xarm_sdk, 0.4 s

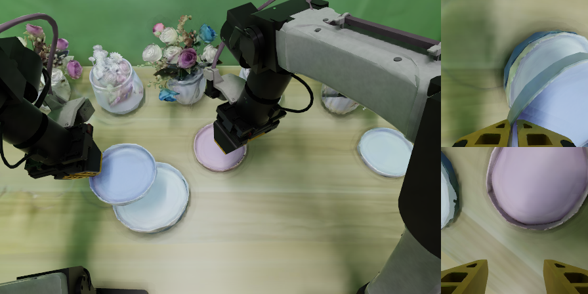R 279 -16 98, -12 25 -96, 61 -75 -27, 39. L 211 231 111, 1 -26 -96, 15 -95 26, 2. Camera 1 2 589, 48 2 -88, 3 -100 -1
right.set_servo_cartesian([279.4, -15.9, 97.9, -164.5, -3.7, 38.0])
right.set_gripper_position(351)
left.set_servo_cartesian([210.8, 230.9, 111.0, 164.9, 1.9, 8.2])
left.set_gripper_position(18)

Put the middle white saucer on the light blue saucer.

right.set_servo_cartesian([295.5, -158.5, 118.5, -166.1, -8.5, 25.0])
right.set_gripper_position(359)
left.set_servo_cartesian([201.8, 205.0, 97.3, 164.0, 1.0, -2.2])
left.set_gripper_position(0)
